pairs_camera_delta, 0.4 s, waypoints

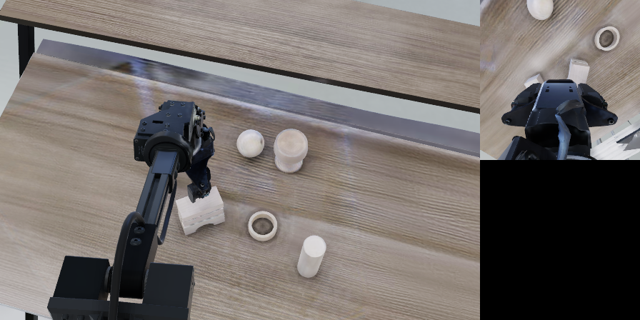R -70 21 836, 0 43 90, 51 77 -37, 51. Camera 852, 0 -45 -89

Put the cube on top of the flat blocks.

position x=-38 y=-17 z=+31 rotation rx=-0.7 ry=-6.3 rz=-12.3 grip=+1
